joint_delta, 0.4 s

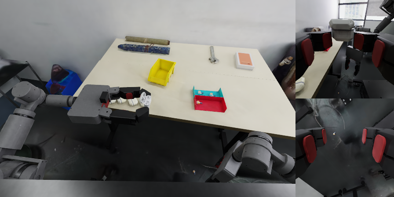R joints 113 -67 37 103 32 -97 7, 361 -360 441, 1 0 -100, -73 68 0, 106. L joints -113 -85 97 -86 -96 86 69, 493 9 897, -6 -100 0, -100 6 1, 36. Torso joints 385. Base. Camera 138 0 1327, 67 2 -74, 2 -100 -1

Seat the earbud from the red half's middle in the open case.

R500499500499499500499500 L495503501483498497479490 T488 B500500500
